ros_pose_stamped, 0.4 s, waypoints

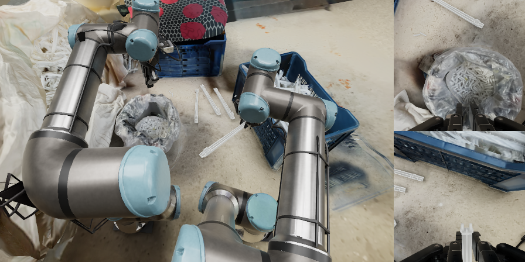R 311 -186 263, 2 -1 -100, -74 -67 0, 18. L 433 195 323, -4 15 -99, -85 -53 -4, 14. Camera -156 -32 953, 52 3 -85, 7 -100 0
right_pose: {position: {x: 0.3109, y: -0.1856, z: 0.2632}, orientation: {x: 0.914, y: -0.406, z: 0.010, w: 0.004}}
right_gripper: {position: 0.0176}
left_pose: {position: {x: 0.4326, y: 0.1946, z: 0.3231}, orientation: {x: -0.872, y: 0.484, z: 0.055, w: 0.055}}
left_gripper: {position: 0.0136}

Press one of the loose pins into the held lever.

right_pose: {position: {x: 0.3104, y: -0.1844, z: 0.2934}, orientation: {x: 0.934, y: -0.358, z: 0.015, w: 0.002}}
right_gripper: {position: 0.0003}
left_pose: {position: {x: 0.4490, y: 0.2283, z: 0.3543}, orientation: {x: -0.906, y: 0.417, z: 0.051, w: 0.044}}
left_gripper: {position: 0.0141}
